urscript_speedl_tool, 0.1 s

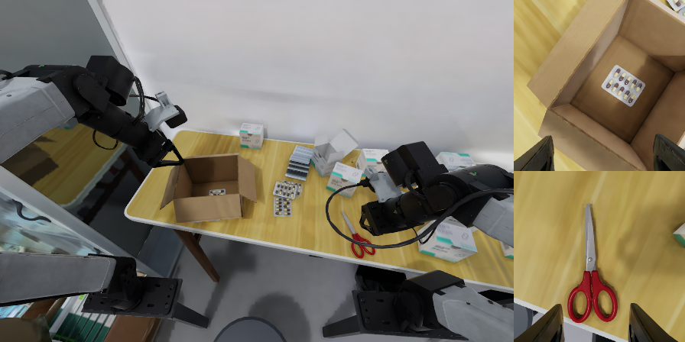R 266 473 233, -6 96 28, 98 0 21, 44. L -218 362 368, 39 87 30, 63 -1 -77, 65. Camera 570, -2 76 64, 100 3 0

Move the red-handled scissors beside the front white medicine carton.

speedl(in_tool([0.007, 0.009, -0.026, 0.00, 0.00, -0.04]), a=5) # right
rq_move(141) # right
speedl(in_tool([0.000, 0.000, 0.000, 0.00, 0.00, 0.00]), a=5) # left
rq_move(89) # left
